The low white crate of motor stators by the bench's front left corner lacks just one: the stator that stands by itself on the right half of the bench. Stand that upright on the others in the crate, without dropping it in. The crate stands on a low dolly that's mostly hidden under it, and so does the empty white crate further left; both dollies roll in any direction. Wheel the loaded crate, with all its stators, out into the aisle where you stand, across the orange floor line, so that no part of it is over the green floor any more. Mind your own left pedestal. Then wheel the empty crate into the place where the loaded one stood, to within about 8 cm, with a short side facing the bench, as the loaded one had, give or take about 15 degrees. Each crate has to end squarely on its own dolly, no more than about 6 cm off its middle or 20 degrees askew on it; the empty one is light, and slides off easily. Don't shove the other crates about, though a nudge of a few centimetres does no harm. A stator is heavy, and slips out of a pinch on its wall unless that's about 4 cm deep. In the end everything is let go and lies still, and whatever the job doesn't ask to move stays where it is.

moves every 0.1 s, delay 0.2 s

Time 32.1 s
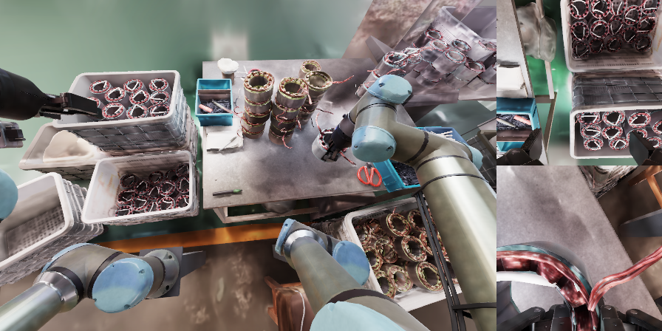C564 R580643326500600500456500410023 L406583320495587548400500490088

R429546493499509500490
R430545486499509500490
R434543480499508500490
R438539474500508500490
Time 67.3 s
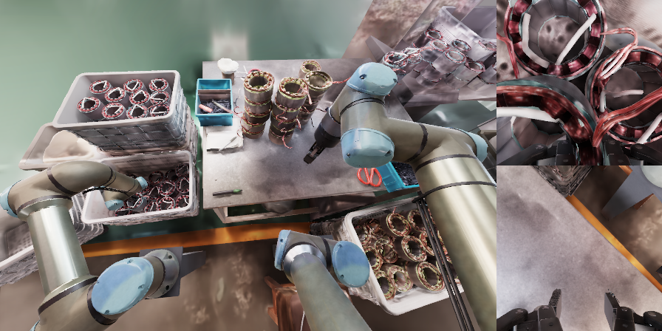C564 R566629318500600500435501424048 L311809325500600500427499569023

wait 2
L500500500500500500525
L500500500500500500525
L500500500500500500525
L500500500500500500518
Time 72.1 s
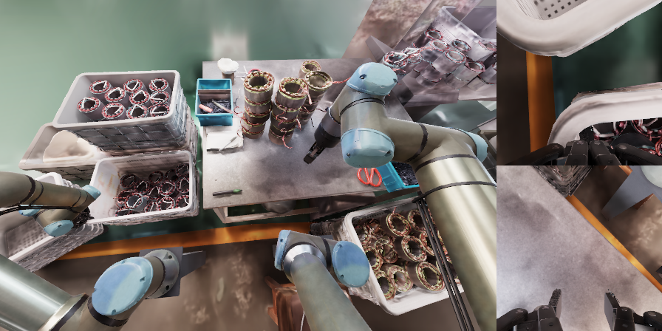C564 R566629318500600500435501424048 L287765283500600500494500600000

L504500492
L505501490
L506501489
L506502489499499500500
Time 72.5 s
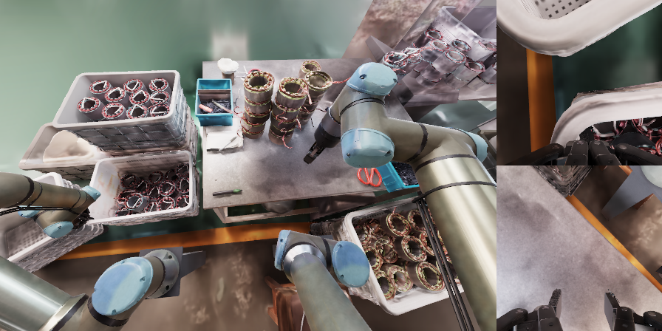C564 R566629318500600500435501424048 L288764282499600501494499600000

L506502487
L506502486
L507502483500498499500
L507502483
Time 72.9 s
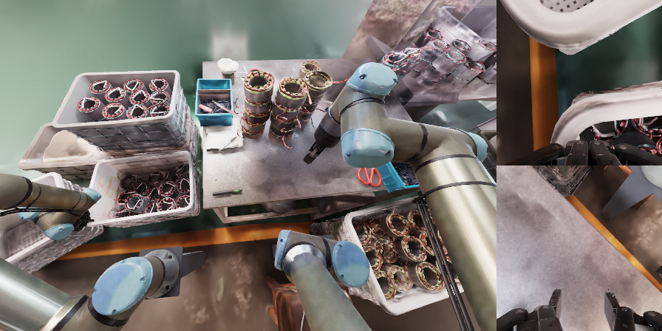C564 R566629318500600500435501424048 L289764279499600501493499600000

L508501482
L508501482499499500500
L509501482
L508502481499498500500
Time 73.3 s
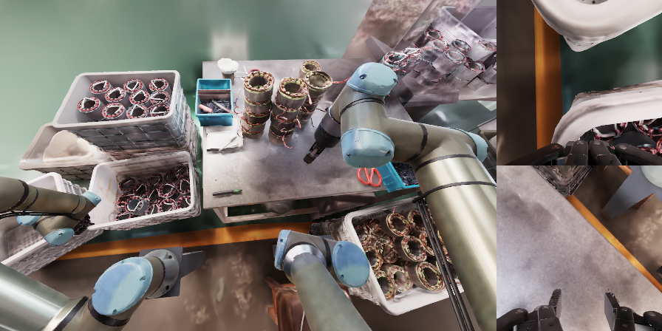C564 R566629318500600500435501424048 L291764273499600501491499600000

L509502481
L509502481499498499500
L509501481
L508501483499498500500
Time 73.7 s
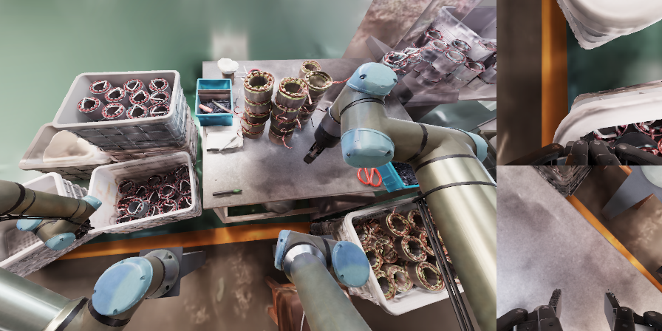C564 R566629318500600500435501424048 L294765267499600501490499599000

L509501484
L510502484500498500500
L510502483
L511502482
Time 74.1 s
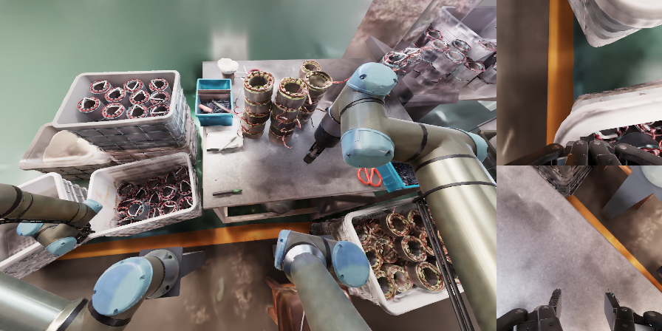C564 R566629318500600500435501424048 L296765263499600501488499599000

L511501481499499499500
L511501482499498500500
L511501482
L509502484
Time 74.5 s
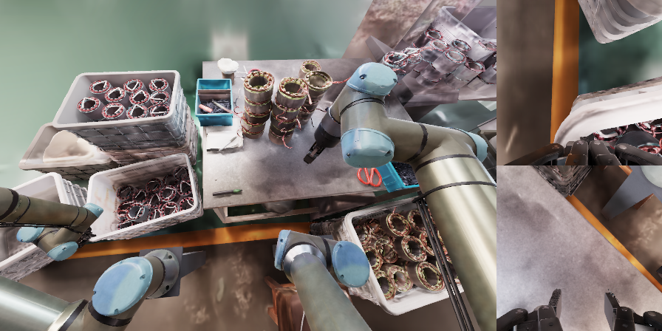C564 R566629318500600500435501424048 L299765258500600501487499599000

L510502484499499499500
L510502483499498499500
L512502482
L512502482
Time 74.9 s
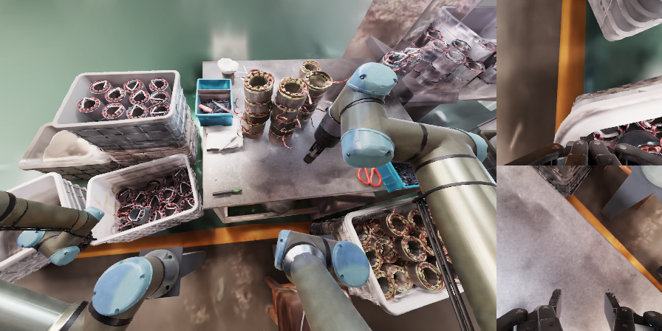C564 R566629318500600500435501424048 L302765254499600501485499599000

L512501483500498500500
L512501483
L512502483
L511502485499499499500
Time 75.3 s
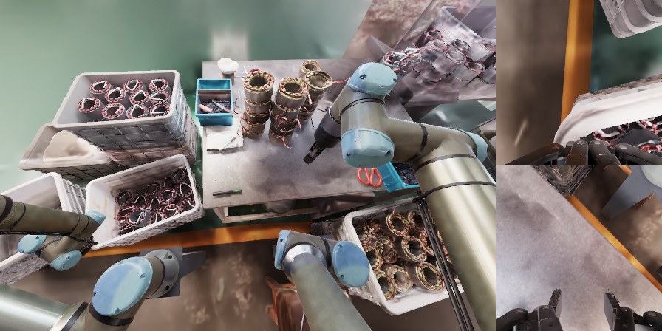C564 R566629318500600500435501424048 L306765248499600501483498598000

L512502485
L513502484
L514502483499498499500
L513503483
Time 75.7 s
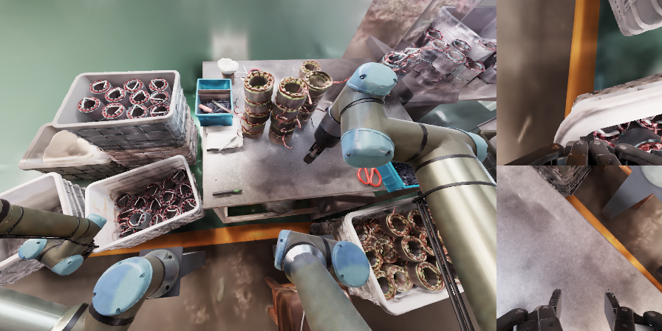C564 R566629318500600500435501424048 L309765243499600501482499598000

L513503483
L513503483
L514502482499499499500
L513502484
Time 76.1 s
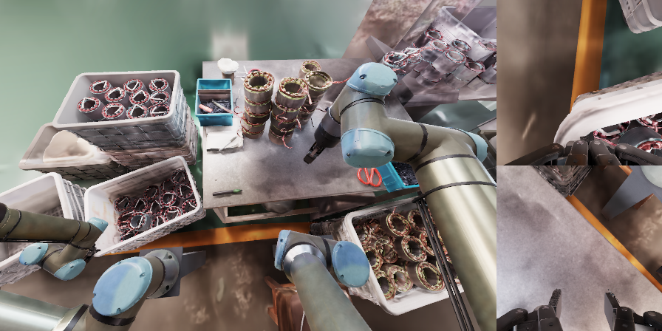C564 R566629318500600500435501424048 L312765239499600501480499598000

L513502485
L513503485
L514503484
L515503483
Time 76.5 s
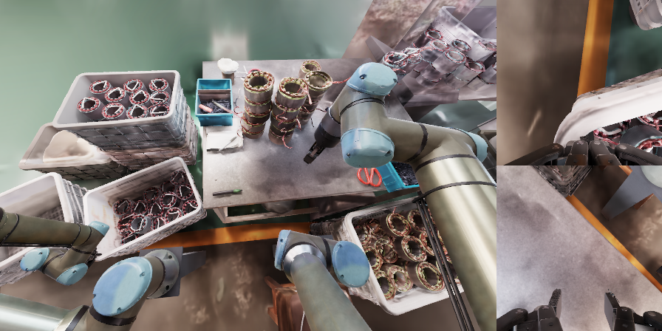C564 R566629318500600500435501424048 L315765235499600501480499598000

L515502483
L515502483499501500500
L514502484
L513502485
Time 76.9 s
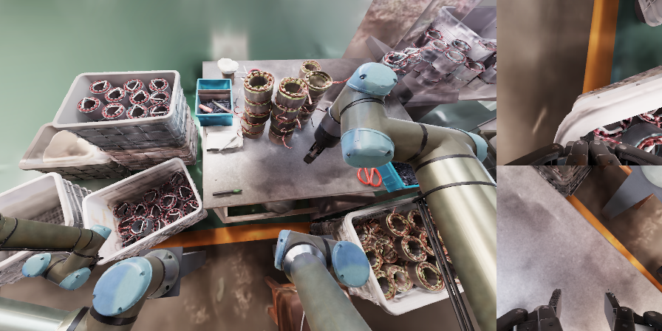C564 R566629318500600500435501424048 L319765230499600501480499598000

L513503485
L514502485500501499500
L515502483
L512502487
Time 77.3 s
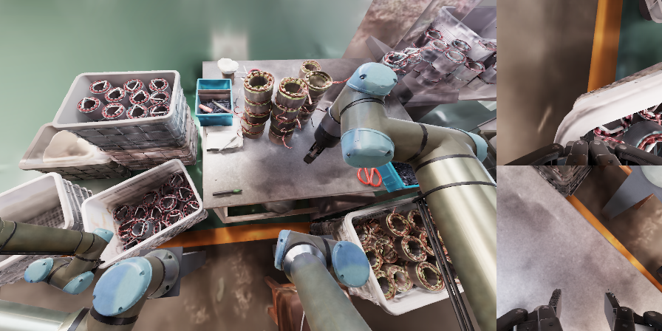C564 R566629318500600500435501424048 L322765226498600501481499598000

L511502488
L510502489
L513502486
L512502487
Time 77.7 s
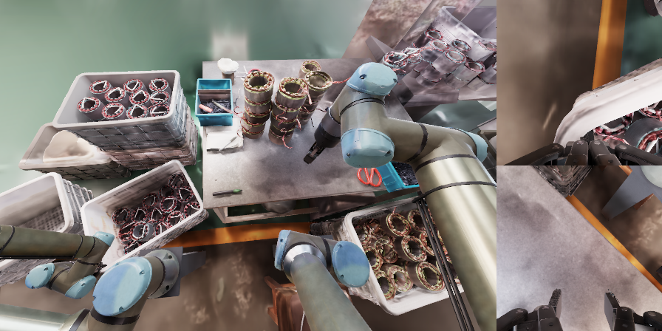C564 R566629318500600500435501424048 L326765222499600502481498598000

L512502487
L511502488499501499500
L513502486
L512502488
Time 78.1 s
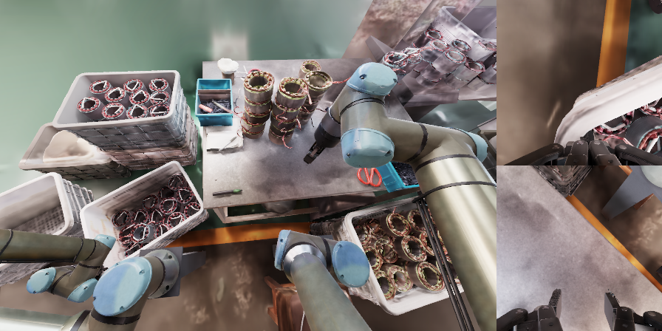C564 R566629318500600500435501424048 L328765219499600501482498598000

L512502487
L511502488
L513501486
L512502488
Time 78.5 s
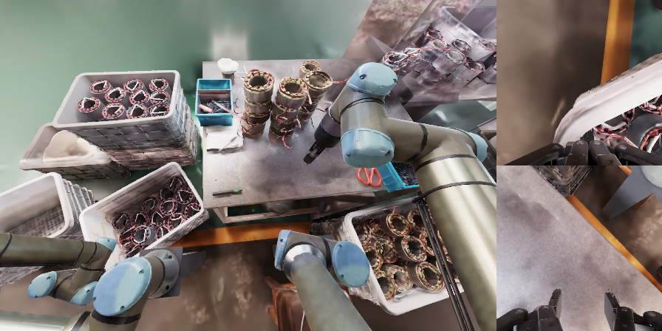C564 R566629318500600500435501424048 L331766215499600501482499598000

L511502489499501499500
L508502492
L508501492
L509501490
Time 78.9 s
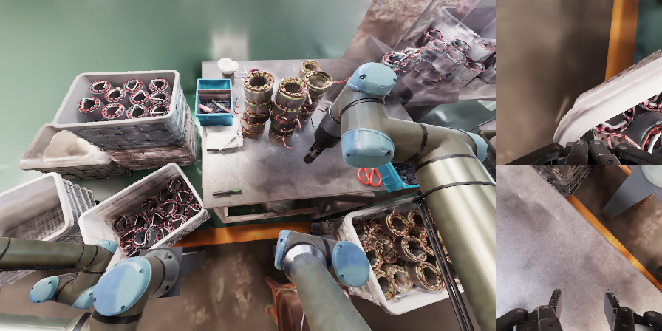C564 R566629318500600500435501424048 L334766212499600501483499599000

L511501489
L510501489
L510501490
L509502490
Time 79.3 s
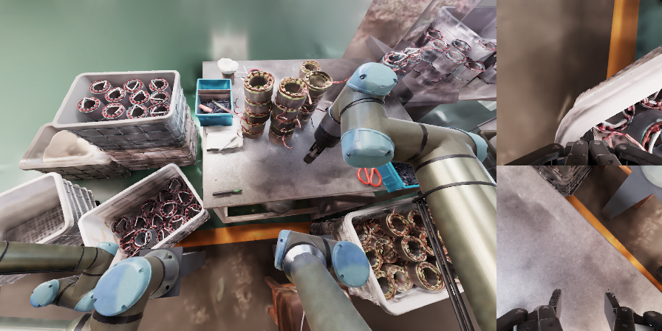C564 R566629318500600500435501424048 L336766209499600501483499599000

L510502490
L510502490499501500500
L510501490
L510501490
